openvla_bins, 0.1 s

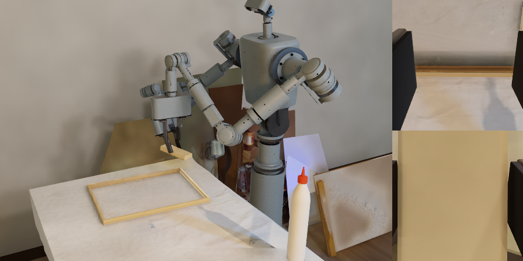R -103 89 2113, 29 95 4, -71 25 -66, 51. L -95 29 1736, 0 94 34, 91 -14 38, 46. Camera 875, 0 -94 -34

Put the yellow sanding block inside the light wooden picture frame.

134 141 103 129 138 131 28 128 128 128 128 128 128 130
